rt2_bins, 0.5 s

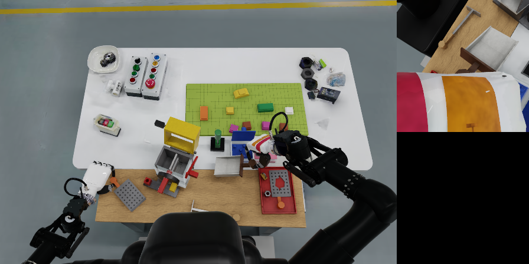R 374 -196 152, -49 39 -78, 81 52 -26, 25, tips -71 112 181, -80 167 200, -69 120 145, -87 120 134, -108 124 127. L 344 323 19, 9 -41 -91, 99 -1 11, 23, tips -1 142 170, 5 190 183, 17 144 132, 32 153 122, 53 161 116. Camera 19 -29 1207, 41 2 -91, 2 -100 -2

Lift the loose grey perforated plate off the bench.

0 110 140 118 148 118 111 224 128 128 128 128 128 128 128 128 128 128 128 128 128 128 128 128 128 128 128 128 128 224 128 128 128 128 128 128 128 128 128 128 128 128 128 128 128
